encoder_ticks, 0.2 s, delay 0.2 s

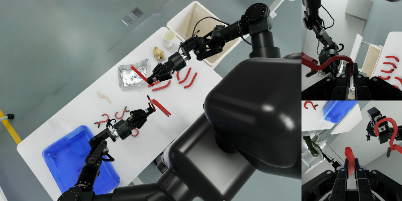R joints 81 -43 -27 95 -59 -10 40, 334 -30 360, 17 97 -19, -70 25 67, 13. L joints -54 46 2 -93 34 -47 -34, 239 55 338, -11 -99 -8, -29 11 -95, 8. Camera 112 169 1121, 19 -18 -96, -67 -74 0
2971,1556,1746,3126,1374,1933,2507,13,1428,2566,2074,991,2431,1508,1658,8

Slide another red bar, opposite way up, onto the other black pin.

2874,1547,1868,3210,1478,1916,2490,0,1428,2566,2074,991,2431,1508,1658,0
